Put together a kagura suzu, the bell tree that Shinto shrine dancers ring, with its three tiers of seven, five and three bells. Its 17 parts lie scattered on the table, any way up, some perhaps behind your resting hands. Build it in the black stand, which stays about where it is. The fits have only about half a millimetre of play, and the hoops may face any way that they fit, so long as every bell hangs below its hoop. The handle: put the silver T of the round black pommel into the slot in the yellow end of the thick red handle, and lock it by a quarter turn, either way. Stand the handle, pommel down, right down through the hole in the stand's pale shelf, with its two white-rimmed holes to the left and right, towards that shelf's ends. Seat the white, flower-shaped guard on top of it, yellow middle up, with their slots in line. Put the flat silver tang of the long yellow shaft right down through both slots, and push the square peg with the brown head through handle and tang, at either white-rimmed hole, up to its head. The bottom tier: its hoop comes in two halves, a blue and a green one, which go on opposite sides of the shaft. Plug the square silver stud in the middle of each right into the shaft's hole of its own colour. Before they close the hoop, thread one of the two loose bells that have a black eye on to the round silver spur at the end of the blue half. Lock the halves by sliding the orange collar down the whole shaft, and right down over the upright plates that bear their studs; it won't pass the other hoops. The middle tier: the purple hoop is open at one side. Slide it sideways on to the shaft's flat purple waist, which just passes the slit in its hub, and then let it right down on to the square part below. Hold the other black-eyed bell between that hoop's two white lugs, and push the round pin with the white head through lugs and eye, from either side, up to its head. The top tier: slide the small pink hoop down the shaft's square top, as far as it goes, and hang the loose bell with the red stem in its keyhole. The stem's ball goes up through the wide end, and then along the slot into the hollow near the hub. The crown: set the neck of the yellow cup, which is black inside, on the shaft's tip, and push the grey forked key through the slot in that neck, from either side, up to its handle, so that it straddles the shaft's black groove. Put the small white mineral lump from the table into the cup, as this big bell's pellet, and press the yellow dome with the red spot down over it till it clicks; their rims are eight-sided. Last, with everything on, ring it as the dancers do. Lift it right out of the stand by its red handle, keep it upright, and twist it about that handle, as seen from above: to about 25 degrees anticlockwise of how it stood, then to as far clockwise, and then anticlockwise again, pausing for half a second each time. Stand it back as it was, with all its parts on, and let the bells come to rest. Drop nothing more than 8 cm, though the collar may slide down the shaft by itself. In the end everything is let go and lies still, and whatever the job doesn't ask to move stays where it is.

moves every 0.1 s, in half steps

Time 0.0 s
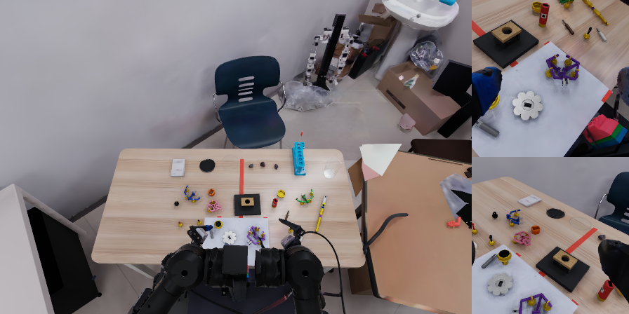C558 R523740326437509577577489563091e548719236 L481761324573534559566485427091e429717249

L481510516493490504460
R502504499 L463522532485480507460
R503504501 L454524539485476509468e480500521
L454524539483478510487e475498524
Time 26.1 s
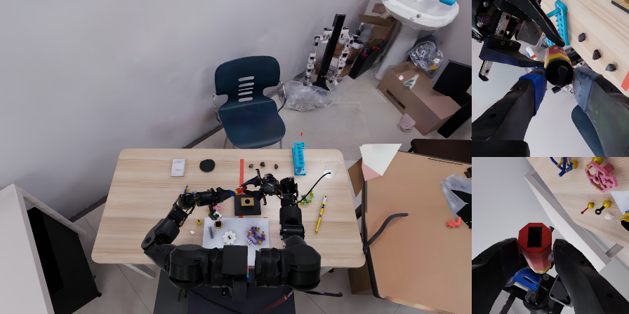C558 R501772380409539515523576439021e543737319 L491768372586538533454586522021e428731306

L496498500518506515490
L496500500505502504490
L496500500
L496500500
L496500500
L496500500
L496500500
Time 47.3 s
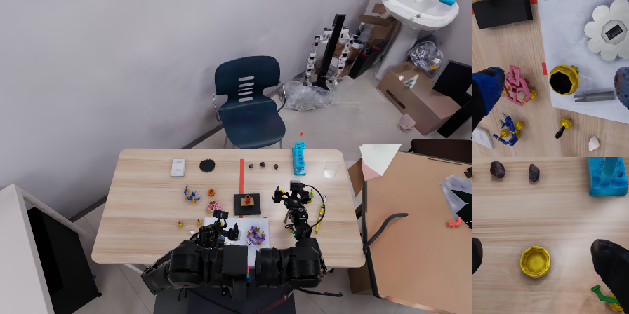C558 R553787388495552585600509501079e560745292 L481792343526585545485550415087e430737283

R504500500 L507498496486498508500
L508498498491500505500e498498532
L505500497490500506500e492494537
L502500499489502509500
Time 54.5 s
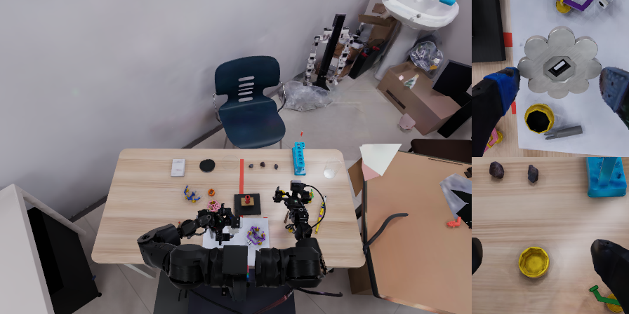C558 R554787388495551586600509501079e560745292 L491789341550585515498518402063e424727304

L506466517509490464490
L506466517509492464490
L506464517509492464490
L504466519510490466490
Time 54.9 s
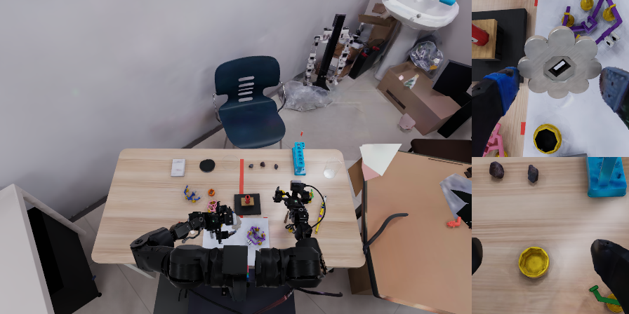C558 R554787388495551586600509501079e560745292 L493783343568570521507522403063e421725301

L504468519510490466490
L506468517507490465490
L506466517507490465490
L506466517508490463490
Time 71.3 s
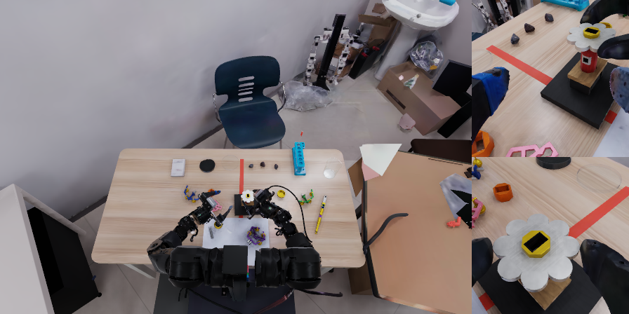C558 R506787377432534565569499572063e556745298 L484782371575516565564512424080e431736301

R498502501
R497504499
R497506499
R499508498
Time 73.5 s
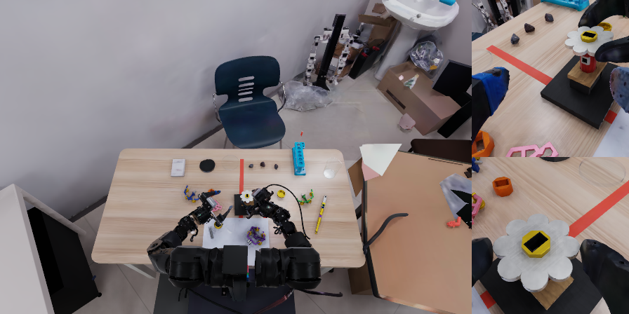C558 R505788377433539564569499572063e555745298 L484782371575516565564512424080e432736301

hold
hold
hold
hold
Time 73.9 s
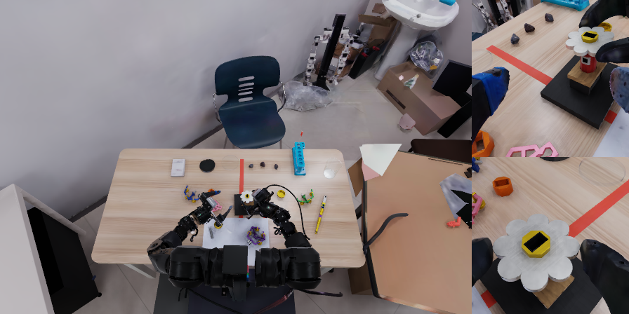C558 R505788377434539564569500572063e555745298 L484782371575516565564512424080e432736301

hold
hold
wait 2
R500500500500500500514
R498500501
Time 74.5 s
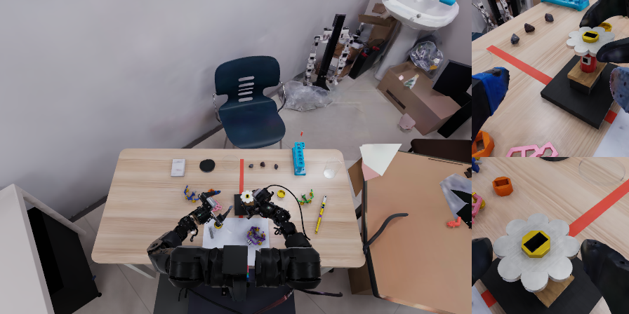C558 R506788377434539564569500572069e556745298 L484782371575516565564512424080e432736301

R498500501500500500520
R498496504501500502510
R498496504501500502505
R498496504
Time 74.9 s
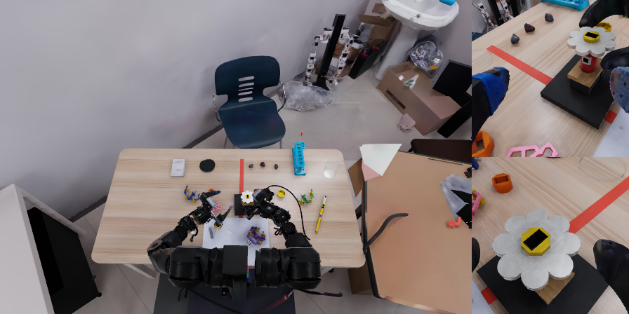C558 R506789377434539564570500572083e556745297 L484782371575516565564512424080e432736301

R497496502
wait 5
R517492483
R535484465
R558492461496512498460
R568500466491522496460
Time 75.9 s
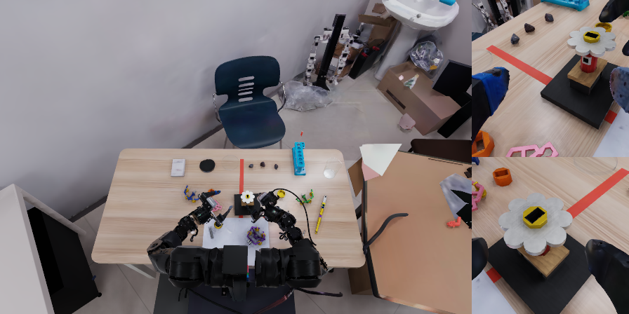C558 R513787372437541566573501569061e561744291 L484782371575516565564512424080e432736301

R573504470489528497467
R575506474488530496486
R558508479489522497495
R556504480490522499500
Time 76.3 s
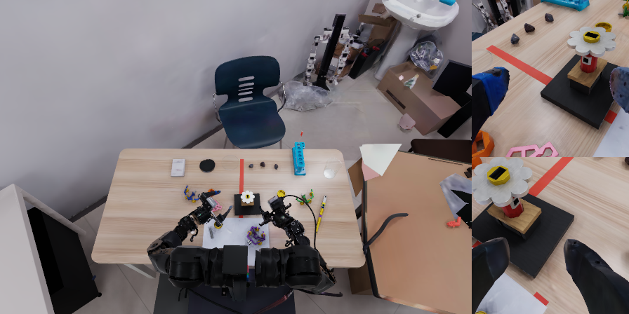C558 R525788368450547573584504554038e565743282 L484782371575516565564512424080e432736301

R567504479489528497500
R556506480491522496500
R553508480491522496500
R565506480489528497500
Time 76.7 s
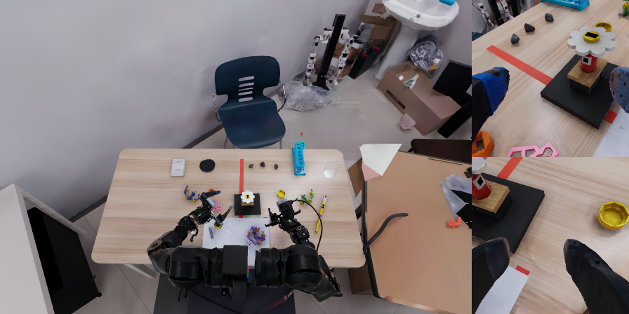C558 R537789364464553577592506539038e567741276 L484782371575516565564512424080e432736301

R554504481491522496500
R556506480491522496500
R563506481489528497500
R552506483491520496500
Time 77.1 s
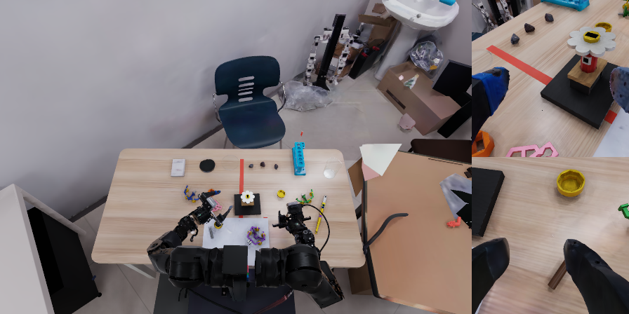C558 R548791361478559578597507522038e568740272 L484782371575516565564512424080e432736301

R532502488493512497500
R525500492495510499500
R530500491496512498500
R532502490496512498500
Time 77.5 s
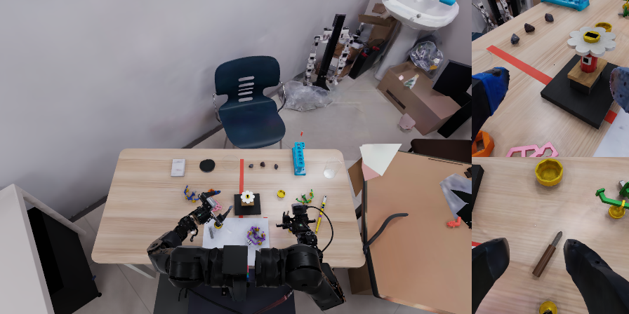C558 R553791360485562577599506514038e568739270 L484782371575516565564512424080e432736301

R549506485492520498500
R567506479488528496500
R575506478486532497500
R574506476486532497500e493500488
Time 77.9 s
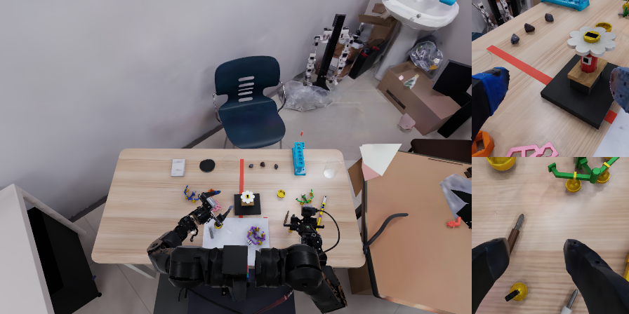C558 R566793356500568573600505495038e568738267 L484782371575516565564512424080e432736301

R554504484491522496500e492502491
R551504484492524498500
R560510480489528497500
R554508481492524498500
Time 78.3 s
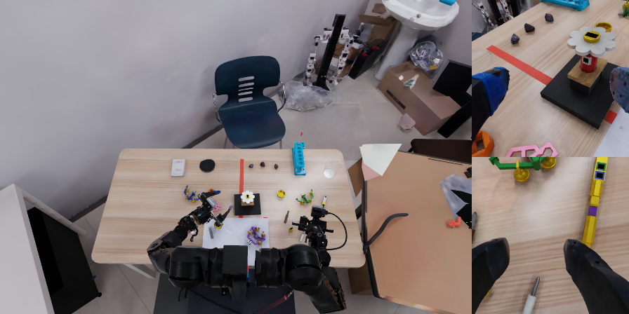C558 R577794353514572568598501479038e568738267 L484782371575516565564512424080e432736301

R550508486492520498500
R548508487492522498500
R549508489492522498500
R529500499497512499500
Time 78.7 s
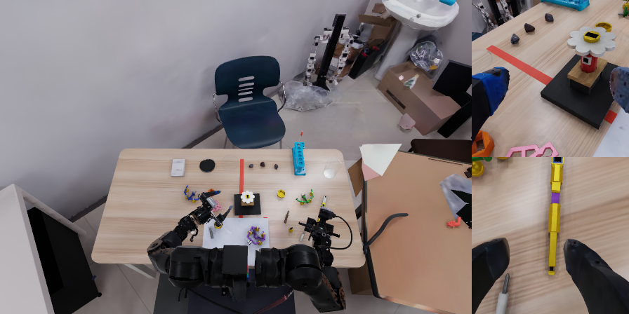C558 R585796350523576561594499466038e568738267 L484782371575516565564512424080e432736301

R520504498497508499500
R519508496497508499500
R513508499498506501500
R504506502
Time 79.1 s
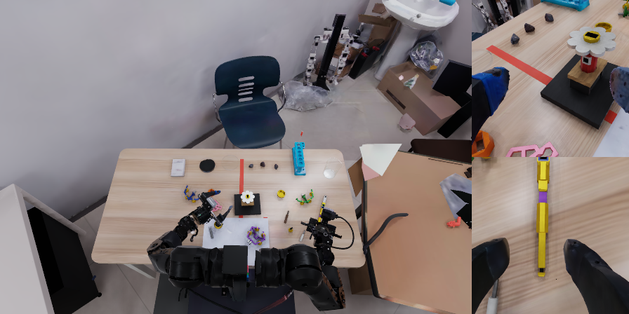C558 R588797350525577559593498463038e568739268 L484782371575516565564512424080e432736301

R501508506
R503512505
R501516506
R500516507
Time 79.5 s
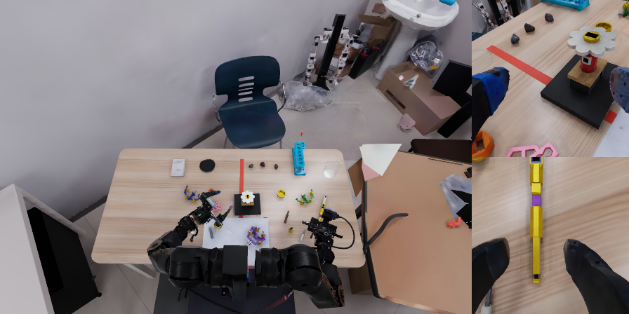C558 R589799350526577559592498461038e567739270 L484782371575516565564512424080e432736301

R497516507
R497514507
R496508505
R497504502
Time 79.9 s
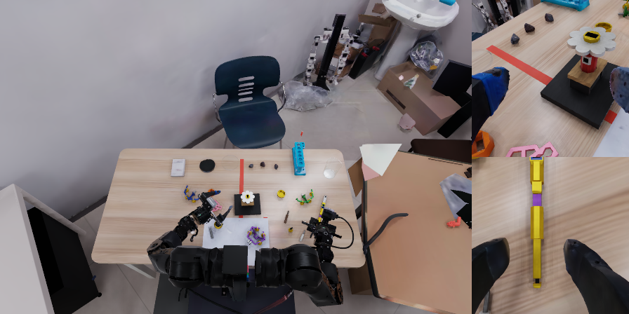C558 R589801351526577558592499461038e567740271 L484782371575516565564512424080e432736301

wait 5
R497502502
R497504502
R499504503
R501504502499498498500
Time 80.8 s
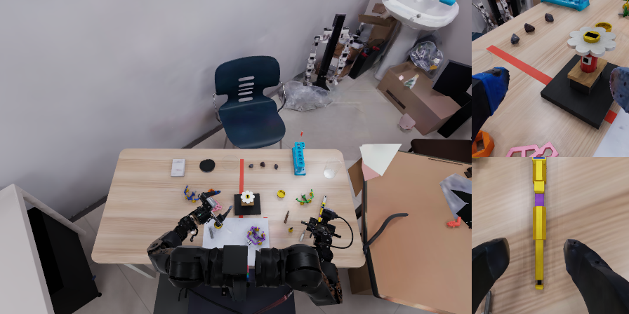C558 R589802352526577559592499461038e567741272 L484782371575516565564512424080e432736301

R501510506
R503516510
R505522513
R504524514
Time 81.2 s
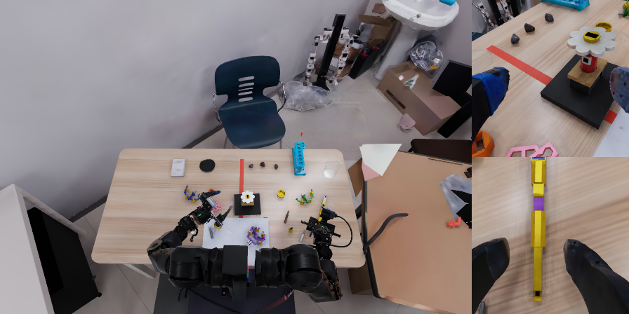C558 R590805353526577559593498462038e566741275 L484782371575516565564512424080e432736301

R504522514
R502514508
R502510508
R502510508
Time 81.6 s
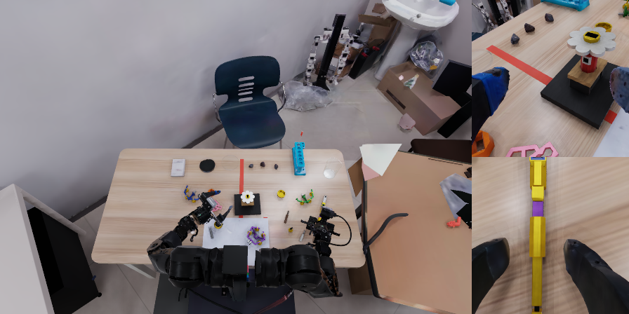C558 R590808355526577559593498462038e565742278 L484782371575516565564512424080e432736301

R503512510
R503512510
R503512510
R502508508
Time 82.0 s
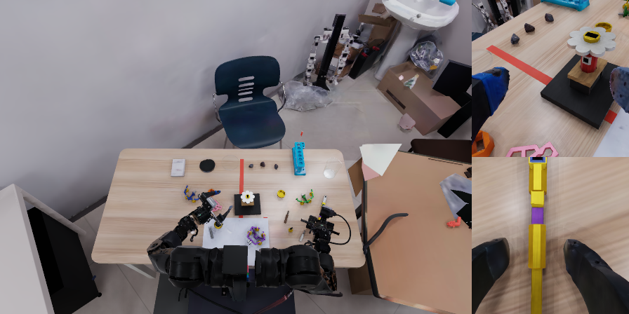C558 R591810357526577559593498462038e565743281 L484782371575516565564512424080e432736301

R502504503500498500462
R500502500500498500463
R502502499500500500476
R502500499500500500488
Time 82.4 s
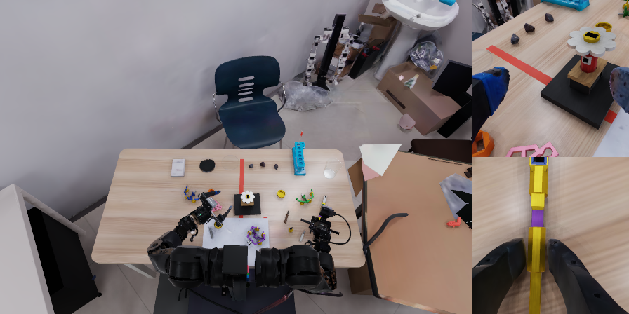C558 R591810358525576559593498463013e565743282 L484782371575516565564512424080e431736301

R501500497500500500488
R501500497500500500488
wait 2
R503482498499502498490 L507494484493502497460
R506466494 L513488471487502494460
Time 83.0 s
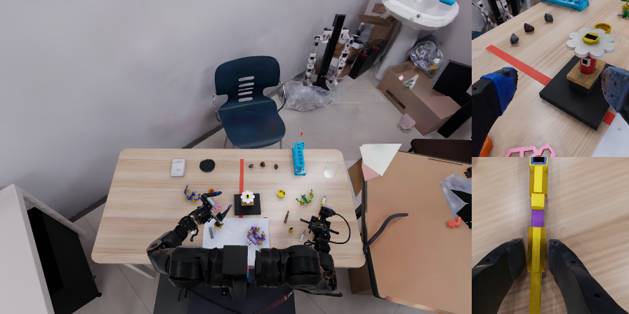C558 R590809357524577558593498463013e565743281 L485781370575516565564510424057e431735300

R506454499 L518484464485504490472
R512448500 L519486461483506491491
R503452493507498491490 L525478452479506489500
R496456486510494482490 L531470442473506486500
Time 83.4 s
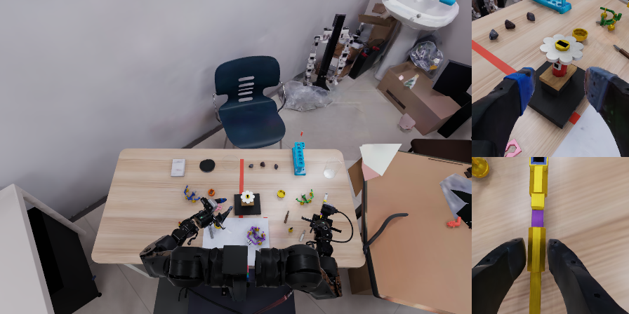C558 R590801356527575560593496464013e567741275 L489777362577520561563495422039e426733296

R496474486506494487490 L524478455481506488500
R490476480509492483490 L524476455481506488500
R487466475514490473490 L526472447473504486500
R485476474511492479490 L525476452478506487500
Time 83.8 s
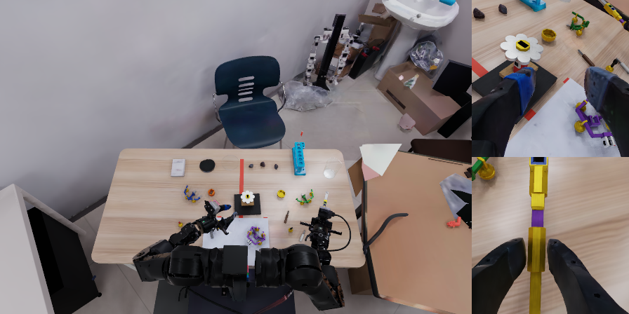C558 R589795353534566567594485468013e567739268 L494772353581522555559477422039e423730292

R481480472510490482490 L525474452480506486500
R481472472513488476490 L527472444473504486500
R482480474510492482490 L525476452479506489500
R481482472510492482490 L527476451479506489500
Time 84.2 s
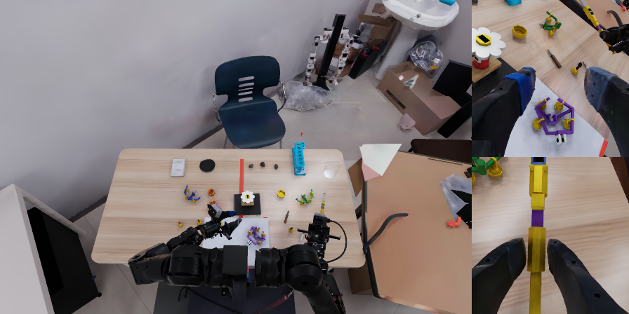C558 R586790348538555574592473473013e566737261 L499767345584522549554461426039e420727289

R484472473515490475490 L529474443473506486500
R482480474512492481490 L527478449478506487500
R487488478506494487490 L527478451478506487500e498496480
R491486485506494487490 L529476448473504486500
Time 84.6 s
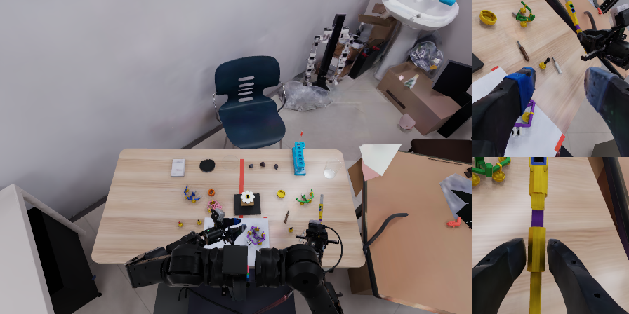C558 R584787344540545580590463476013e564735256 L504762335588522543547444432039e419726286

R490486487507494489490 L526476459479504489500
R490488487507496491490e480500482 L519484477489502493500
R487482482510492485490e475498478 L508496490
R486474476514490480490 L504502495
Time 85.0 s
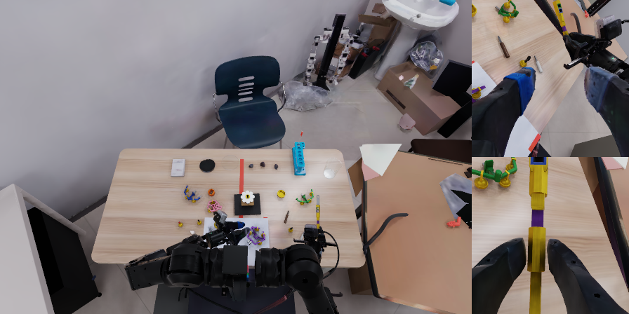C558 R580784341538536585587456480013e561734253 L507759332589521540544438435039e419726285

R482472474515484475490 L514506503
R479470473516482472490 L527510510499500503500
R476470475517480471490 L521508508
R476474475516478472490e473494479 L506504506
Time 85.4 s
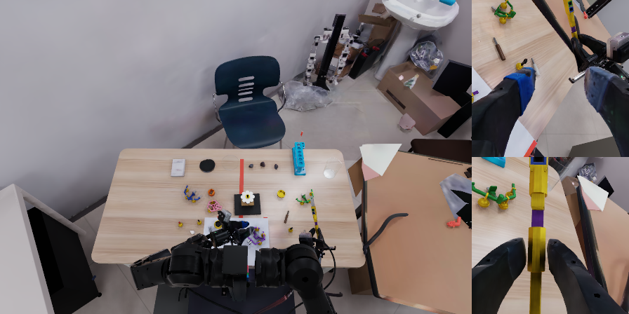C558 R577777338533519592580443483013e560731249 L511760332589521540544437436039e422729286

R475476478514476473490e473496481 L498504501
R483474480515480475490 L499504498
R481472484514478473490
R480472486514476473490
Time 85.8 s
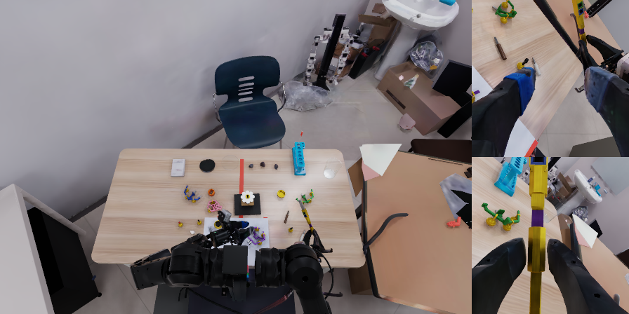C558 R570772334518504598571431490013e557731247 L511760333589521540544437436039e422729286

R478472487514474473490e490500495
R479470492514472473490e485502495
R481472492514474477490
R480474493514474477490
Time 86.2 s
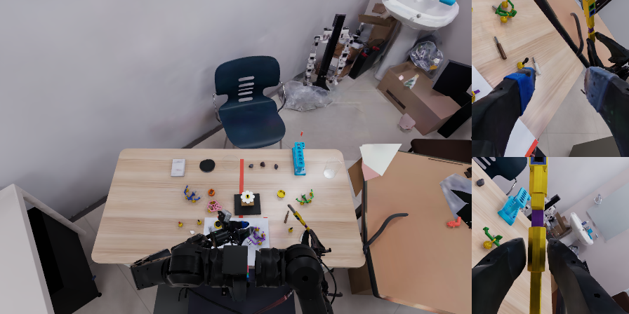C558 R564766332495491599558419495013e557730246 L511760332589522540544437436039e422729286

R476474496513472476490
R476472498513470476490e500506504
R475470501515470475490e497508507
R480468505517474478490
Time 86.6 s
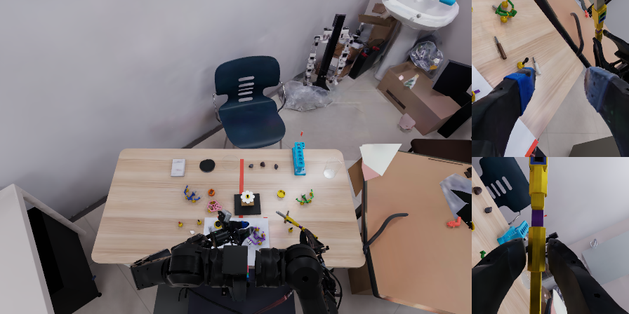C558 R558761331472485595545410499013e558730247 L511760332589522540544437436039e422729286

R475468505514470477490
R475470505513468476490
R480472505514474480490e504508511
R480474505513478483490e496512509
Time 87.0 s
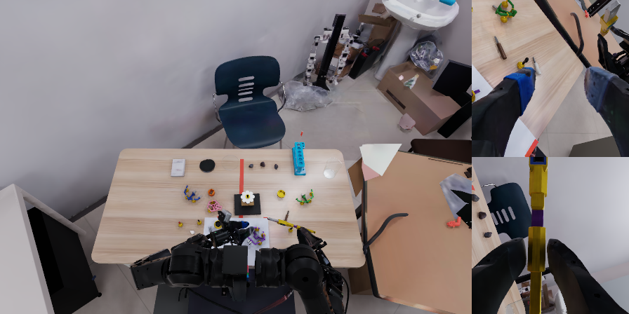C558 R553758331451485586531405500013e562731249 L511760332589522540544437436039e422729286

R487476505511484487490
R486480504509482488490
R480480505510476485490
R475480505512472481490
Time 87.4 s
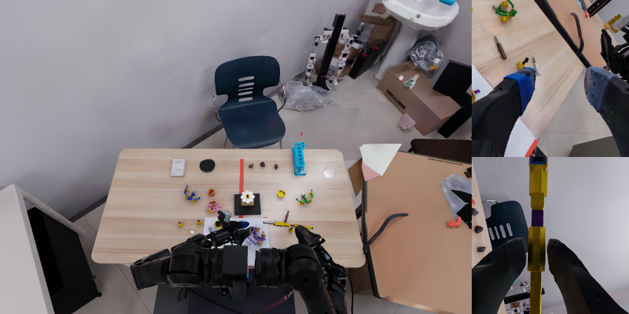C558 R550755331439485578522402499013e564731251 L511760332589522540544437436039e422729286

R471478506514470480490e520504521
R471476506514468477490e522502522
R472476508514468477490
R475476508514468477490
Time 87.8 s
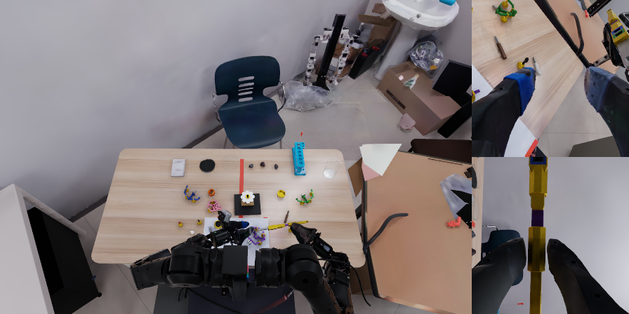C558 R545752332422491561507400494013e569731256 L511760332589522540544437436039e422729286

R472480508514468477490
R469484507513468476490
R469486507513468476490
R469486507514468477490
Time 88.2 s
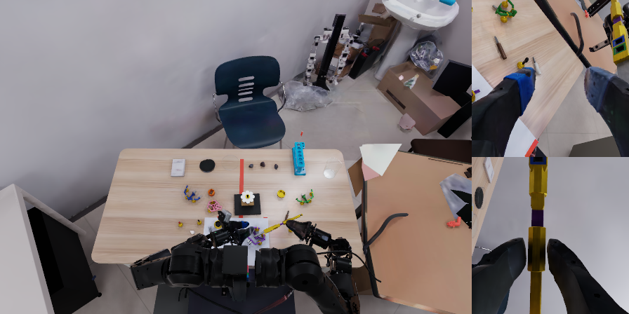C558 R540750333410501543492401486013e574731262 L511760332589522540544437436039e422729286

R470488509514468477490e540484544
R470488509513468476490e542480547
R471492506513466476490
R470492509514468477490
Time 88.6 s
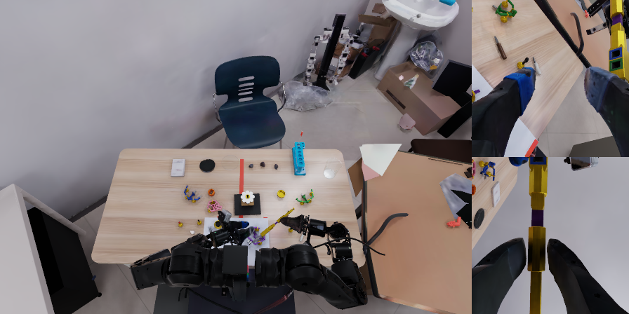C558 R534749334404513523481405476013e580728271 L511760332589522540544437436039e422729286

R470494509513468476490
R471494510516468476490e524482556
R471494510516468476490e523480558
R473498509515468475490
